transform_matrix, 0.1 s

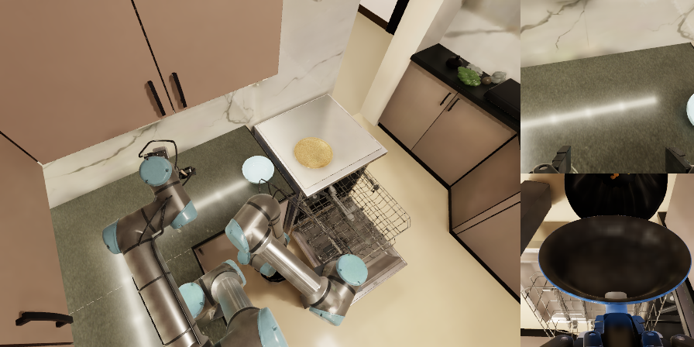R 250 -109 421, 20 -66 -73, 95 32 -4, 29. L 388 287 1133, 47 5 -88, 14 -99 2, 88. Camera -149 75 1960, 52 -10 -85, -18 -98 0
right matrix: -0.260 0.945 0.196 0.250 0.680 0.324 -0.658 -0.109 -0.686 -0.038 -0.727 0.421; gripper: 0.029
left matrix: 0.873 0.137 0.468 0.388 0.128 -0.990 0.049 0.287 0.470 0.017 -0.882 1.133; gripper: 0.088

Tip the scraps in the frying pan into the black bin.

right matrix: -0.401 0.914 0.058 0.246 0.792 0.377 -0.480 -0.087 -0.461 -0.146 -0.875 0.494; gripper: 0.000
